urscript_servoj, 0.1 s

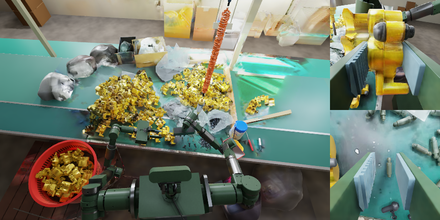R joints 153 -84 -135 -88 43 119 51, 477 -130 48, 20 1 -98, 3 -100 0, 23. L joints -116 -88 112 -124 -77 86 22, 387 44 264, -10 -96 -24, -99 7 12, 34. Camera -106 17 1305, 55 -1 -84, -5 -100 -1
servoj([2.6678, -1.4650, -2.3482, -1.5382, 0.7559, 2.0732, 0.8939]) # right
rq_move(188) # right
servoj([-2.0255, -1.5426, 1.9612, -2.1634, -1.3427, 1.5015, 0.3794]) # left
rq_move(155) # left

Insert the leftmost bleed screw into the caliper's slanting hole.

servoj([2.6575, -1.4555, -2.3539, -1.5373, 0.7558, 2.0524, 0.8727]) # right
rq_move(191) # right
servoj([-2.0291, -1.5445, 1.9606, -2.1632, -1.3449, 1.5001, 0.3808]) # left
rq_move(255) # left
